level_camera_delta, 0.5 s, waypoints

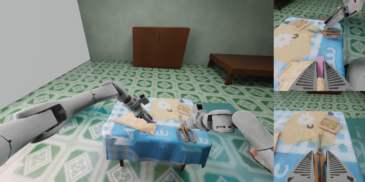R 338 587 514, 2 77 64, 100 0 -3, 41. L 101 575 528, 64 77 7, 11 0 -99, 20. Base. Camera 649, 0 54 84, 100 0 0

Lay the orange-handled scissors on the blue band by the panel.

R500520519501498500501 L461512532500484500480 B500500500
